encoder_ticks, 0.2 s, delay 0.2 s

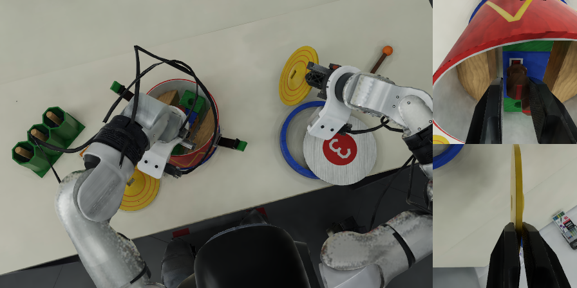R joints -54 -87 33 -4 -17 -35 56, 328 -207 171, 55 22 -81, 35 82 45, 5. L joints -122 37 -116 18 47 -57 -4, 308 49 99, 15 -14 -98, 64 77 -1, 20. Camera 86 30 932, 21 -5 -98, -24 -97 0
1433,1060,2421,1999,1850,1654,2685,5,664,2469,724,2251,2587,1404,2007,20

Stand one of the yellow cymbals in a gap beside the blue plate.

1433,1060,2421,1999,1850,1654,2685,0,675,2470,722,2235,2580,1422,1987,0
